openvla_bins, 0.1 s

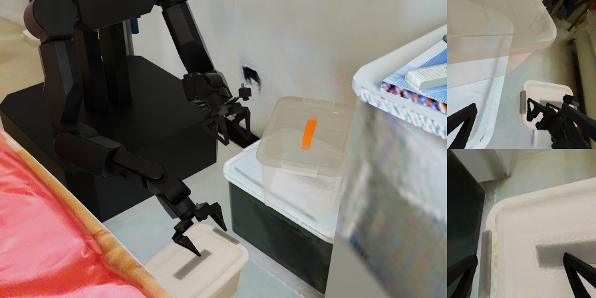R -35 248 1513, 62 78 11, -69 60 -41, 99. L 36 -29 1503, 45 88 -16, -59 15 -79, 100. Camera 1263, 0 -81 -59

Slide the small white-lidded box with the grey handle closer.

126 123 127 129 128 130 253 126 132 128 129 131 130 252
